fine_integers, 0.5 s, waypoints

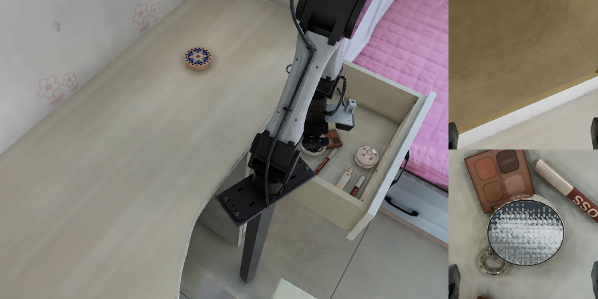R 100 -562 109, -5 -17 -98, -79 60 -7, 98. L 278 251 545, 85 0 -53, -1 -100 -1, 98. Camera -240 -36 946, 44 -30 -85, -56 -83 0
10012,-56215,10907,13331,-27053,2066,9764,27756,25052,54521,-27429,228,-15180,9820

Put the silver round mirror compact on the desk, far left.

10139,-58548,8746,13325,-26874,2437,9798,27760,25057,54538,-27422,228,-15186,9820
